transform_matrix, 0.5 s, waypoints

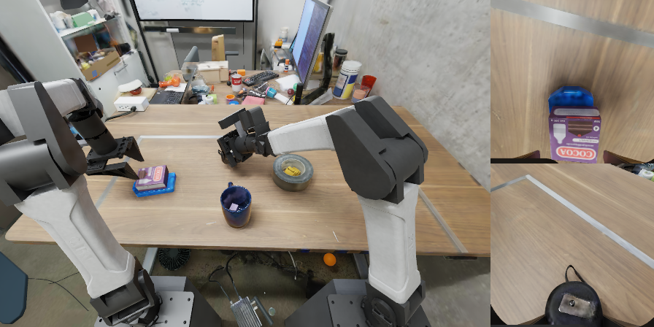R 437 84 48, 54 61 -58, 74 -67 -1, 60. L 341 366 99, -1 -6 -100, 98 19 -2, 74. Camera -61 26 545, 69 2 -73, 2 -100 -1
right matrix: 0.402 0.739 0.541 0.437 0.424 -0.674 0.606 0.084 0.812 -0.014 -0.584 0.048; gripper: 0.060
left matrix: -0.193 0.981 -0.010 0.341 0.980 0.192 -0.060 0.366 -0.057 -0.021 -0.998 0.099; gripper: 0.074

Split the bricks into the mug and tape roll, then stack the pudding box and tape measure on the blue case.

right matrix: 0.319 0.802 0.506 0.426 0.447 -0.598 0.665 0.109 0.836 0.014 -0.549 0.072; gripper: 0.019
left matrix: -0.128 0.992 0.018 0.342 0.990 0.128 -0.060 0.348 -0.062 0.010 -0.998 0.118
